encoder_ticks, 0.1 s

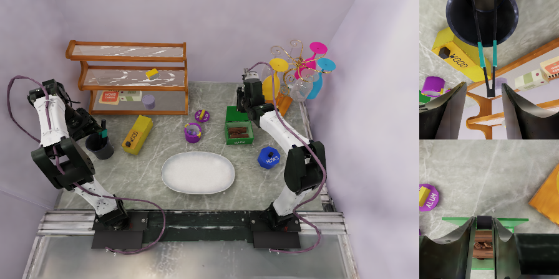R joints 19 98 77 -14 11 7, 472 -177 180, 82 7 -57, 9 -100 0, 18. L joints 28 100 96 -82 5 -108, 329 420 182, 9 -7 -99, 70 71 1, 44. Camera -156 5 976, 48 -4 -87, 0 -100 5
2262,3166,2923,1894,2178,2130,18,2361,3191,3140,1110,2109,822,44

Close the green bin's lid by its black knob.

2281,3111,2873,1836,2189,2155,0,2361,3191,3140,1110,2109,822,44
